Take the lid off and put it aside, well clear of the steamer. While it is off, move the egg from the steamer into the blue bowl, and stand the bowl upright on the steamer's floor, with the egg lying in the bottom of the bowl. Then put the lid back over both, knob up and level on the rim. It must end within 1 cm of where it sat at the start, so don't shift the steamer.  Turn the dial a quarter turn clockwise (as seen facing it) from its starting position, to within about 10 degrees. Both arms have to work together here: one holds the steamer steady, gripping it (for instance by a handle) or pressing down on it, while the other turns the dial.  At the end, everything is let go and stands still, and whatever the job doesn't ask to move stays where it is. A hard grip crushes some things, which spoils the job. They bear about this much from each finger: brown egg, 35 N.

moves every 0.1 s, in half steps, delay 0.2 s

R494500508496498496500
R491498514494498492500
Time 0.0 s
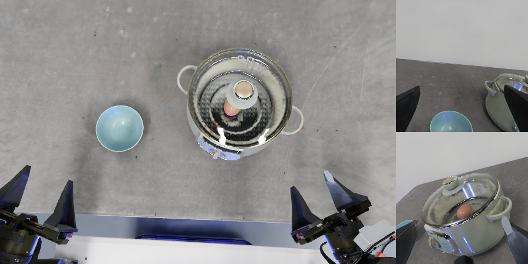C579 R556652256461519590586543529088 L439639256533506594592476469088

R480492535485494483500
R472488551479492475500
R459488576470490465500
R450490588462486456500
R445498601458484450484
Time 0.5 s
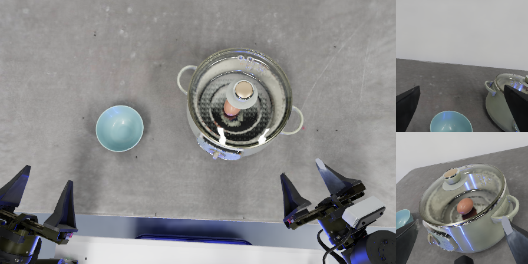C579 R550651265459538583589535529088 L439639256533506594592476469088

R443506601454482448484
R444514597452482448491
R448518588452482448500
R459522570458486456500
R470526553464488464500
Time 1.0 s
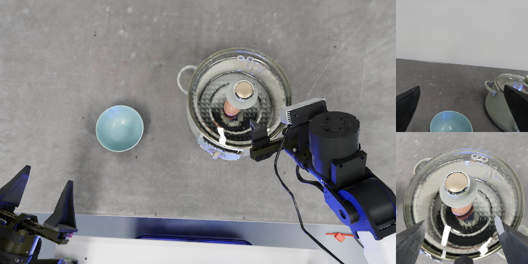C579 R534651291471578556594510534073 L439639256533506594592476469088

R483520531475492473500
R491516518481494481500
R498510506490498490500
R502508502494500496500
R502506500
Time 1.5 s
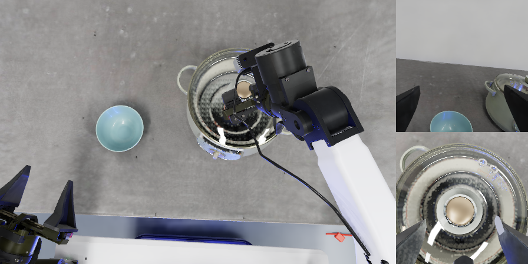C579 R529654300484590539592500539073 L439639256533506594592476469088

R500506502
R500506502
R500506502
R500504500
hold
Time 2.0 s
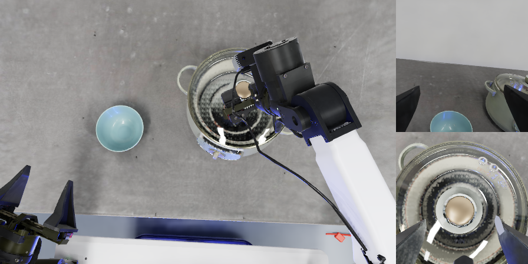C579 R529654299484591539592500539073 L439639256533506594592476469088

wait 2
R498512504496498496493
R494522508490498494493
R493540512482500491500
R491548514477500489500
R494544510484500493500
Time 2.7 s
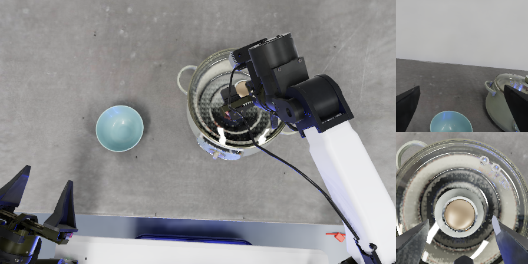C579 R528658302487593533592499540067 L439639256533506594592476469088

R498536504492500496500
R498516502498500500460
R498506502500500500460
R498502500500500500460
R500502500500500500460
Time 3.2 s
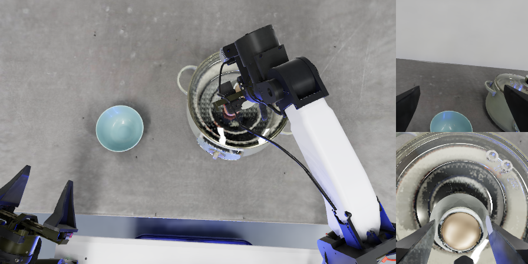C579 R527665303490596526592499540044 L439639256533506594592476469088

R502502500500500500460
R500502500500500500460
R500498500
R500494500
R500490500
R500484500
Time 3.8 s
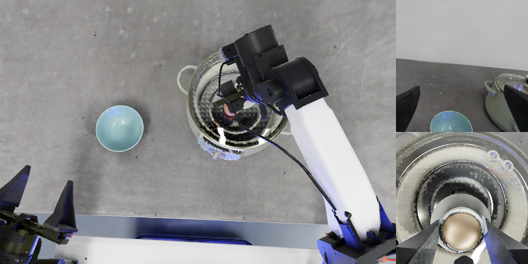C579 R527665303490596526592499540044 L439639256533506594592476469088

R500478500
R500474500
R500464500
R500456500
R502446500506500502490
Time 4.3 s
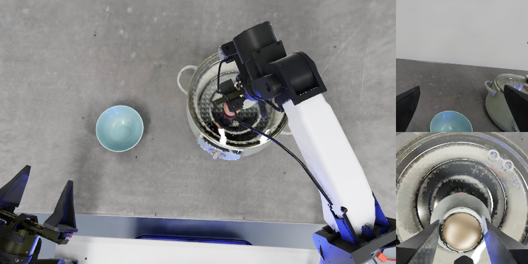C579 R527664303491597523592499540044 L439639256533506594592476469088

R502446500
R500468500
R500482500
R498486502
R498484504506500504490
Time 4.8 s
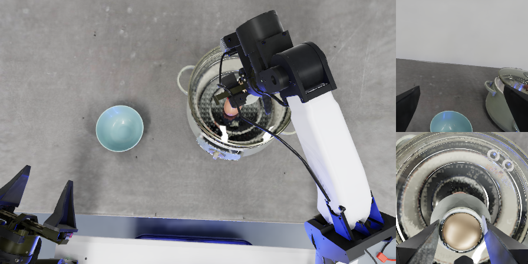C579 R528657303491597524592498540044 L439639256533506594592476469088

R498484504506500504490
R496482504506500504490
R498482504506500504490
R498486502
R500494502
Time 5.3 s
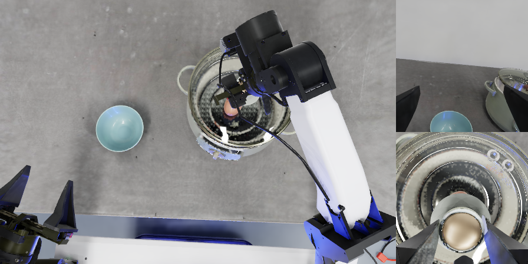C579 R527656303491596525592498540044 L439639256533506594592476469088

hold
hold
hold
R512500497500502500490 L510502506498502502467
R524500495500506500490 L521506511494502504467
R555498487500518500490 L543514526486502511479
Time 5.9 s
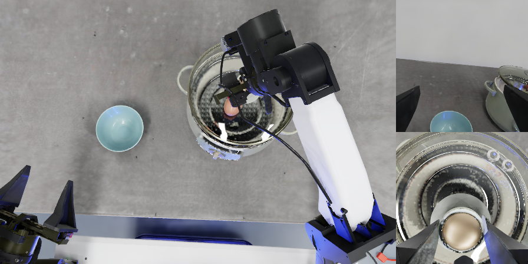C579 R527655303490596526592498540044 L440639256534506594592476468077

R583496486500526500490 L558518539483502517495
R621496480502538500490 L583526556475504523500
R643496475502546500490 L603528565471508525500
R657496473502550498490 L621532571467512528500
R659496473502550498490 L625532570465512528500
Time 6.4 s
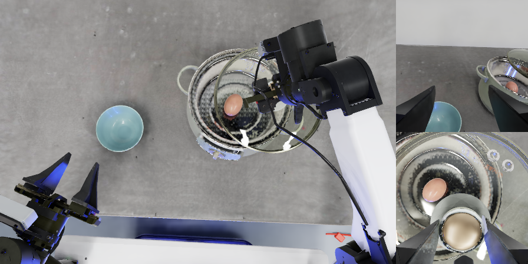C579 R549655298495596527598499520044 L458645266538529588592483465056

R657498471502550500490 L627534570465512528500
R657498469500550500490 L627540568463514528500
R647516469500550500490 L625546566461514530500
R637536470500552500490 L627546564459516530500
R611574475500532500490 L627552560457518532500
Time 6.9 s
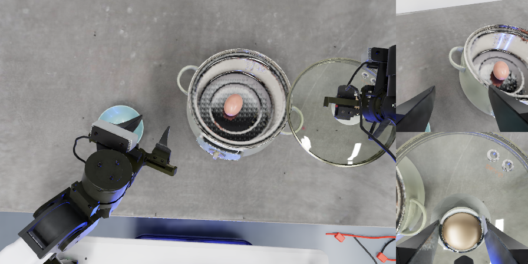C579 R587655290508596527598498479044 L489651285537560571591493459056

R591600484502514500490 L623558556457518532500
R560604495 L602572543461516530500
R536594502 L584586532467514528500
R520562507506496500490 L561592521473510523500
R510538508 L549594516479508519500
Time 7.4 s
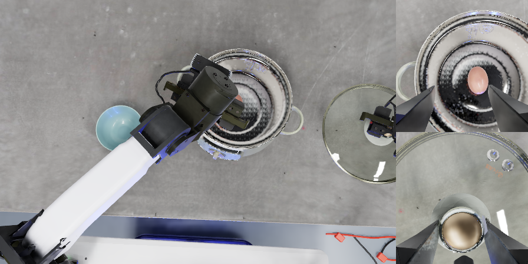C579 R608677284512596524593498463044 L517662300530583547586498450056

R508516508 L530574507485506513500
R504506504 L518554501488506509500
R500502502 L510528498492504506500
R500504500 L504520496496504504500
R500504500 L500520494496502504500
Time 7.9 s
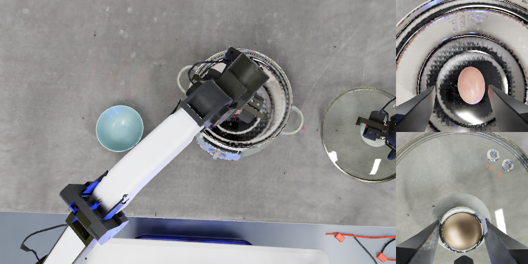C579 R609681285511596527594499465044 L524673304525589539585500447056

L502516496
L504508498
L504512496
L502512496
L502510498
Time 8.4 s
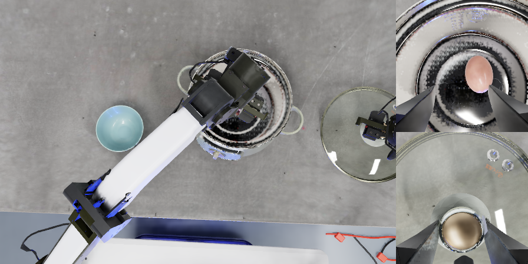C579 R608681285511596526594499465044 L524674303524589538585500447056

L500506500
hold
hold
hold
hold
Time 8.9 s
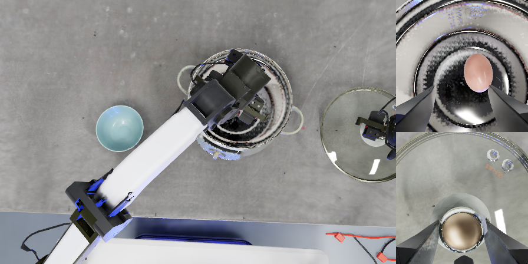C579 R608681285511596526594499465044 L524676303523590537584501446056

R500514500500500500504 L510502504502498498500
R500526500 L520506505502496496500
R500546500 L536516508504490490500
R500556502 L548526508505484486500
R502550504 L538540508502488492500
R502538504 L522552507498492500500
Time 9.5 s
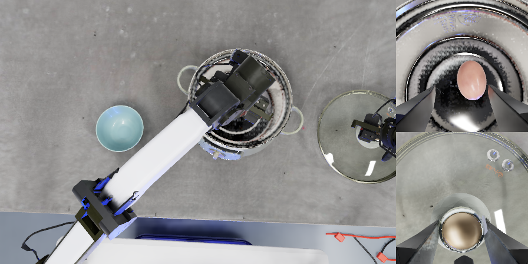C579 R608689284511596526594499465044 L530678304526588540586497449056

R502526506 L504554506498496504500
R500524504 L498550504
R500514502500500500523 L500532506
R500506500500500500523 L502512510504496496500
R498492496498500500515 L502496510504496496494
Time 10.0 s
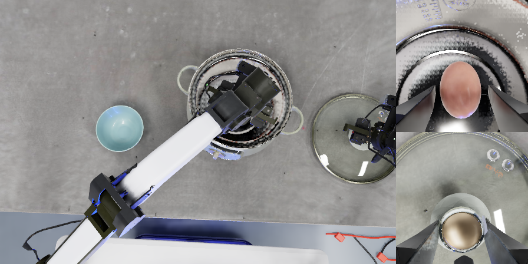C579 R609696285511596527594499465051 L532692304524590537587497451056

R495482486 L500494506504496498494
R491466476504500498500 L498482504502498500489
R489458468512500495500 L498470504502498500489
R488466466512500495500 L494454502502498500489
R491480472510500496500 L486454497500496502490
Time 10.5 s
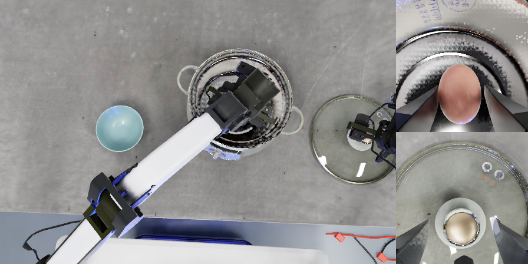C579 R608688285514593535594499465066 L534689305526588540587496451043

R493498478 L478440493500496502493
R495508486 L470428491502496500500
R495514488 L464418492
R495514486494502502500 L464412494504498498500
R495514486494502502500 L470438493
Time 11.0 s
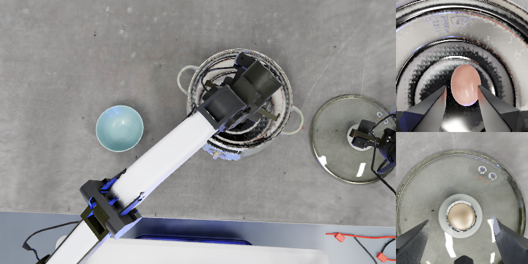C579 R608683283516590541594499465066 L530674303527587541587496452033

R495512488494500502500 L478460493
R498508490 L488484495
R498506494 L494502496
R498504496 L496510500
R500504498 L498506500
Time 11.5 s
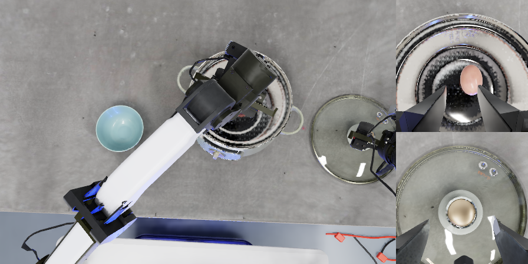C579 R607685282516591539594499465066 L526664302527587542588496452033

hold
hold
hold
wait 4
L504510502502500498522
L510522504502500498522
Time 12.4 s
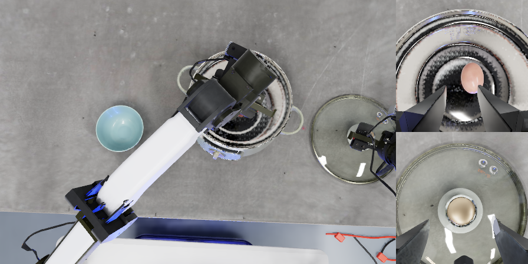C579 R607685281516591539594499465066 L526665302527587541588496452033

L531538513506502498514
L547552516508504496500
L545578512508504498500
L534590508506504500500
L520566509506500498500
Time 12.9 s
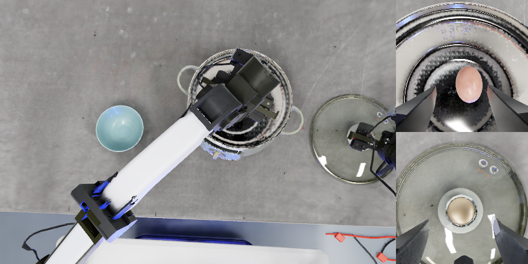C579 R607685281515591539594499465066 L531679303526587541587497450054

L514544509508500496500
L508530506506500496500
L508514506506500496500
L508494506506500496494
L506488504504500496494
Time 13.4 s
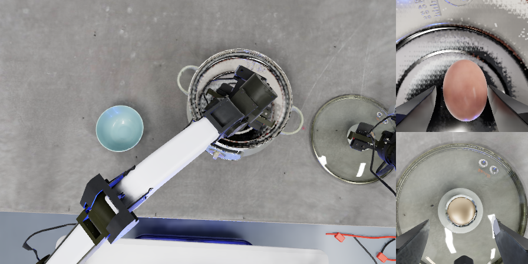C579 R607685281515591539594499465066 L533693304526587542587498450054

L504486502504500498489
L504486502504500498489
L504486502504500498489
L504488502502500498490
L504488504502500498494
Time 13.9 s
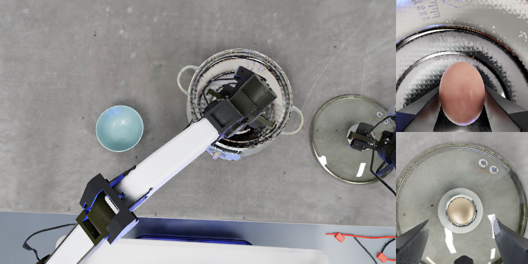C579 R607685281515591539594499465066 L533693304527587542587498450043

L502490502502500498494
L500486500500500500494
L500476500500500500504
L496460498
L490454494
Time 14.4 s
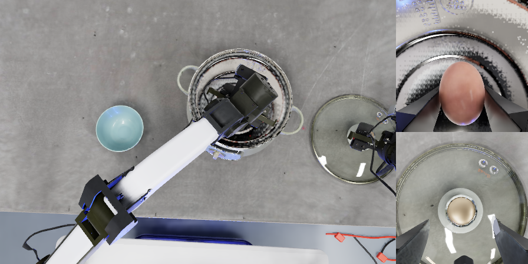C579 R607685281515591539594499465066 L534689305528585544587497450043

L480434493
L474420491
L466418492
L463424490
L469448489
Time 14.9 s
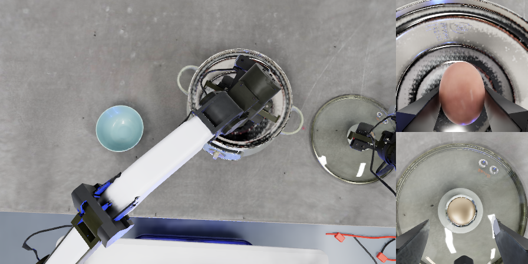C579 R607685281515591539594499465066 L530673304528585544587497450043

L478466491
L490488494
L494500496
L498508498
L500508500
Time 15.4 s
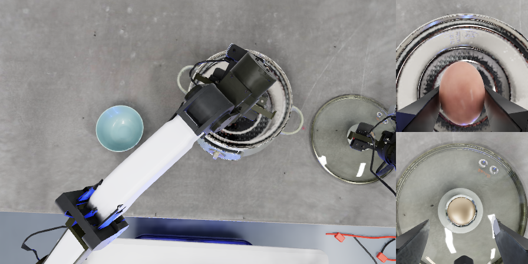C579 R607685281515591539594499465066 L526664302527585544587498450043

L500502500
hold
L500504500
hold
hold
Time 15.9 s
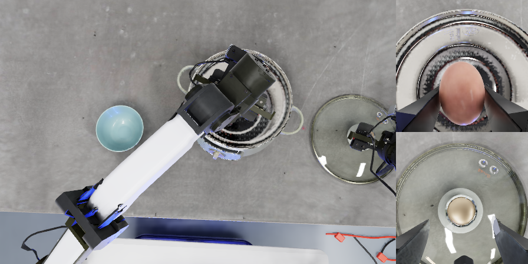C579 R607685281515591539594499465066 L526665302528586544587498450043

L500508498
L500506500
hold
hold
hold
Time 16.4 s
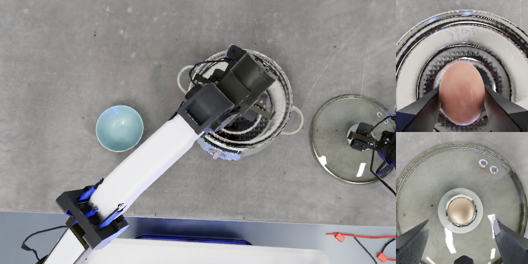C579 R607685281515591539594499465066 L526665302528586543587497450043

hold
L490500496
L480500495498498502500
L454492492496496502500
L434484491496496500500
L403484484492494502500
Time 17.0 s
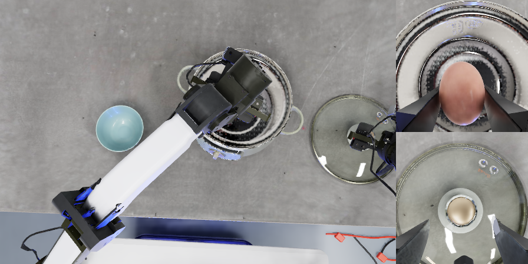C579 R607685281515591539594499465066 L522667301525588541587498451043

L385484481492492502500
L369486474488492505500
L365488474488492505500
L362490470486494507500
L360492468484494509500
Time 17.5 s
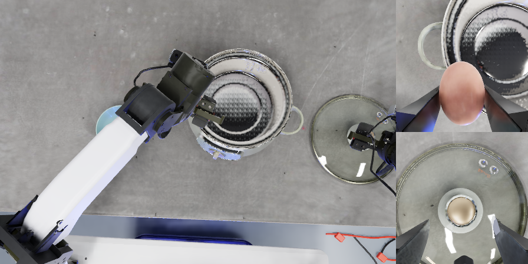C579 R607685281515591539594499465066 L493665296518592534591498458043

L372506468484494509500
L382522469484494507500
L413552474488496505500
L431572481492498504500
L464578492496500502500
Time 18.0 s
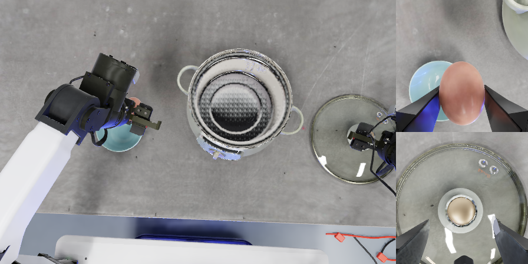C579 R607685281515591539594499465066 L463670289509597523594499465043

L478572501498500500500
L492548504
L496532504
L502510504
hold
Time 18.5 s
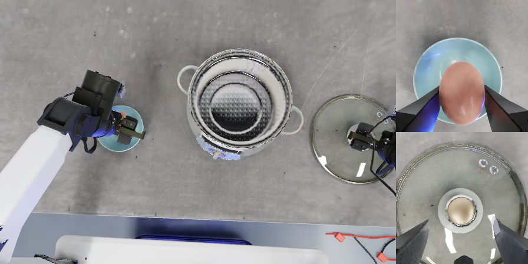C579 R607685281515591539594499465066 L457686287507598519594500465043

L502496502
hold
hold
hold
hold
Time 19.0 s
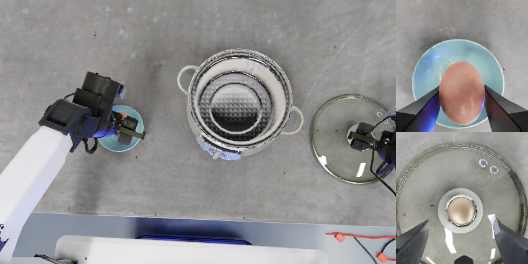C579 R607685281515591539594499465066 L457686288508598519594500465043

L498510498
L496524498
L492552496
L490570496
L492566496
L498550502
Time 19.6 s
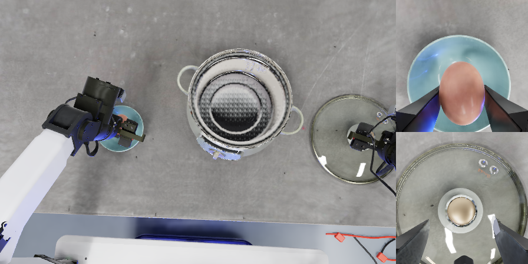C579 R607685281515591539594499465066 L455694286508598519594500465043

L500534506
L500530502
L500516500500498500514
L500508500500498500510
L500504500500498500506
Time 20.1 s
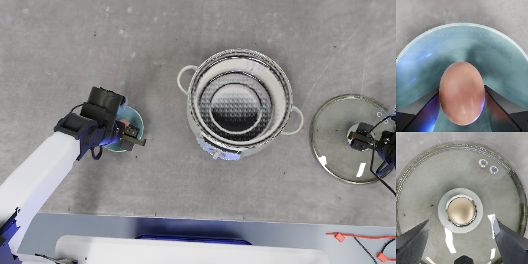C579 R607685281515591539594499465066 L455702287508598520594500465046

L500504498
L500504496
L500504496
L500490496
L500476496
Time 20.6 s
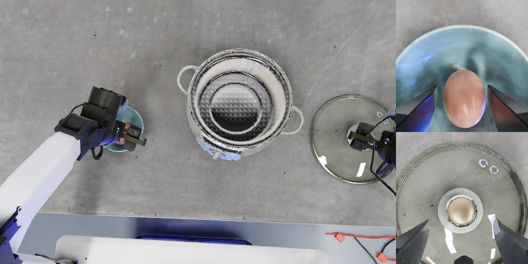C579 R607685281515591539594499465066 L455702287508598521594500465053

L498448496
L498424496
L492432492498494500494
L483452487498488498494
L471474479498468494489
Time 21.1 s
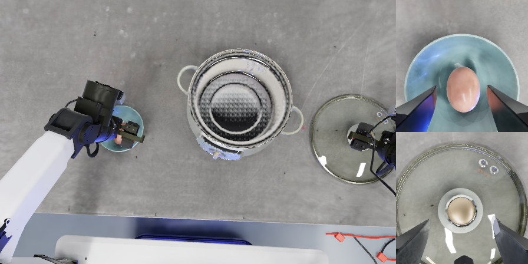C579 R607685281515591539594499465066 L455690287509597522594499466051

L467482481499450488489
L461488478501434482489
L455490476501424480493
L459490482503430482500
L465492486503440484500
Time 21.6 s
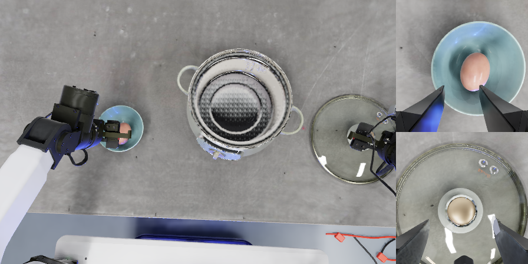C579 R607685281515591539594499465066 L447686282508597524599490504034

L478494491504458490500
L484494495502472494500
L492496500502486496500
L494498500502494498500
hold
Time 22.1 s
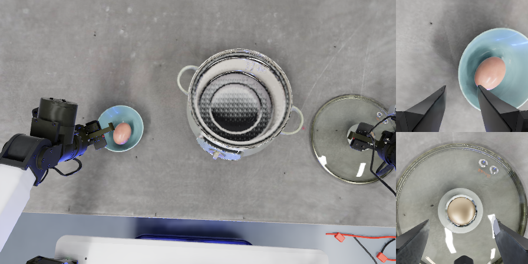C579 R607685281515591539594499465066 L442686279508596528592483534033

L498496500
L498496502
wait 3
L500512504
L502524508
L503542512
L505552516
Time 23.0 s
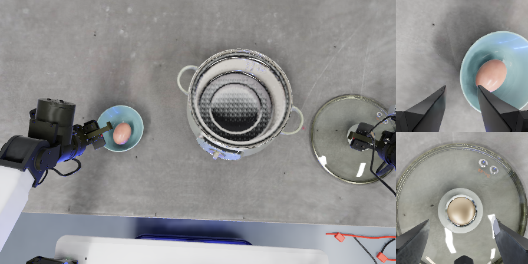C579 R607685281515591539594499465066 L442687280508595529592482535033

L505544514
L503532512
L502516508502500500467
L502508502500500500467
L502504500500500500480
